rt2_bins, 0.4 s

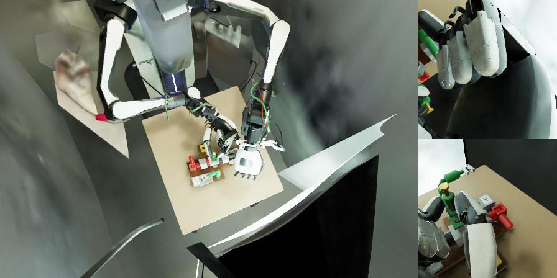R 473 6 126, 66 -52 -54, -58 -81 8, 13, tips 44 93 64, 45 54 69, 22 75 5, 35 74 -9, 46 75 -28. L 531 118 104, -38 -23 -90, 82 -53 -21, 35, tips 38 -104 73, 39 -44 75, 22 -73 14, 36 -74 -2, 51 -73 -16. Camera 766 -135 1452, -26 10 -96, 37 93 0

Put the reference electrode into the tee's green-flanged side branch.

0 128 129 127 128 126 127 254 128 128 128 128 128 128 128 128 128 128 128 128 128 128 128 128 128 128 128 128 128 146 128 128 128 128 128 128 128 128 128 128 128 128 128 128 128
